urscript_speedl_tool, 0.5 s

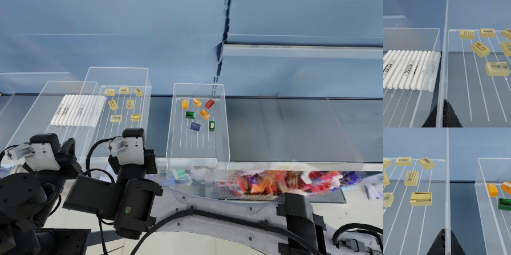R -134 417 197, -3 28 96, 100 4 2, 2. L -315 416 184, -6 27 96, 100 5 5, 2. Camera 567, 0 87 48, 100 0 0

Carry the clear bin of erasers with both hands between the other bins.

speedl(in_tool([-0.089, -0.001, 0.060, -0.02, -0.10, 0.00]), a=5) # right
rq_move(255) # right
speedl(in_tool([-0.084, -0.002, 0.063, -0.01, -0.10, 0.00]), a=5) # left
rq_move(255) # left
